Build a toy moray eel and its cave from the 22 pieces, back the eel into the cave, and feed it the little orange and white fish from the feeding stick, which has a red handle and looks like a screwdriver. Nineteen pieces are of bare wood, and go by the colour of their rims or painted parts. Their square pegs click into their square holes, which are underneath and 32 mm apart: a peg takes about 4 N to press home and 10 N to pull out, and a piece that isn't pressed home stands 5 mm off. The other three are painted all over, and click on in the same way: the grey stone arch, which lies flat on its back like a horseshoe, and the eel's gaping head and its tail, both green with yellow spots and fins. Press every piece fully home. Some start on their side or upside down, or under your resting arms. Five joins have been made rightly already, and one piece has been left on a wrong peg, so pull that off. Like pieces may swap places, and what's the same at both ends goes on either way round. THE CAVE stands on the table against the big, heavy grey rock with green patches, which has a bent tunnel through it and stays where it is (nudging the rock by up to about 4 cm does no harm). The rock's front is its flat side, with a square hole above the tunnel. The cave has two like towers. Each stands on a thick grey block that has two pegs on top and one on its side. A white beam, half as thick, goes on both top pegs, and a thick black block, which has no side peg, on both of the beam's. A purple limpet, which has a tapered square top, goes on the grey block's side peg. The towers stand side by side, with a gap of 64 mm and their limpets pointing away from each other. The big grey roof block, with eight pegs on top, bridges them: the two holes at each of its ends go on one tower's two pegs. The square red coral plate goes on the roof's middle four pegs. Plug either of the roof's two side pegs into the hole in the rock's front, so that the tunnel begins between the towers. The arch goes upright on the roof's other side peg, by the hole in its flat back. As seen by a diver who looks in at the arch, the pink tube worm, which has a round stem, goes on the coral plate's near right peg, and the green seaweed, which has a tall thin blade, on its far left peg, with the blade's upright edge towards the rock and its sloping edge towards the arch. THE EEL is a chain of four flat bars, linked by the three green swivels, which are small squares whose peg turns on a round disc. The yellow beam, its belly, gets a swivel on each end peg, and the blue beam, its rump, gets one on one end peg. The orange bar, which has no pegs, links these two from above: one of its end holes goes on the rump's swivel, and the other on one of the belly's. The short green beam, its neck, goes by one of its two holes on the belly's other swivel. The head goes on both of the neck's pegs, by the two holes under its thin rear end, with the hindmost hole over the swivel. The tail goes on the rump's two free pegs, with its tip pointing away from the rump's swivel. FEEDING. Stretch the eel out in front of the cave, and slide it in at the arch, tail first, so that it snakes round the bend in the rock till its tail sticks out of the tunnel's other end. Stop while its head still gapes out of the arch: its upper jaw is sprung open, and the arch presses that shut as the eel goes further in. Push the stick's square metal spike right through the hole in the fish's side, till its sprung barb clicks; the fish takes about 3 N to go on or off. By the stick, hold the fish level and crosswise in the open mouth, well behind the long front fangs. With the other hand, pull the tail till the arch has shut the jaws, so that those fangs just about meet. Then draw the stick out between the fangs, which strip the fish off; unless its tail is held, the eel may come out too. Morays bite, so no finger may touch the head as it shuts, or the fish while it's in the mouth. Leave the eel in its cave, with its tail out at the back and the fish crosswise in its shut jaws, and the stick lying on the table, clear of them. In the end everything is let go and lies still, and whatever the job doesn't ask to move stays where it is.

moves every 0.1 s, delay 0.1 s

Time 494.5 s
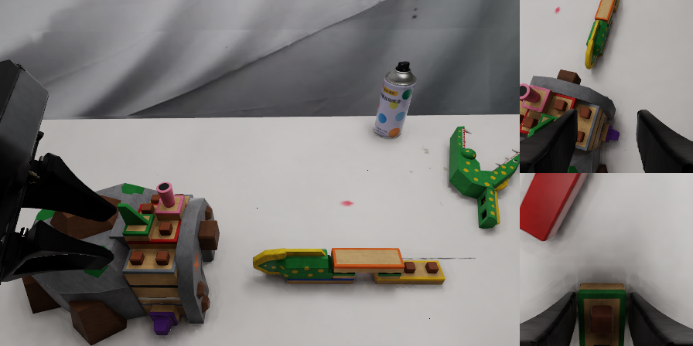C543 R628613327497600501598502519034 L467558296560576524524512404043

R500499500500500500489
R500499500500500500489
R500500500500500500489
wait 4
R500490500
R499481500
R488473497500494500490
R478466495500488499490
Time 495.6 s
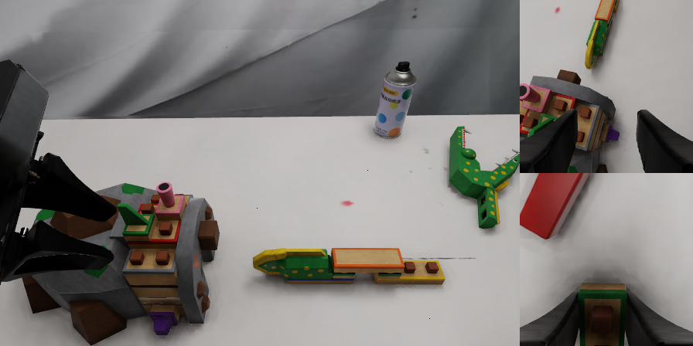C543 R627611327497600501598502519031 L467558296560576524524512404043

R468473491500482499490
R460484486499478500490
R460492483499477500490
R466495485500479500490
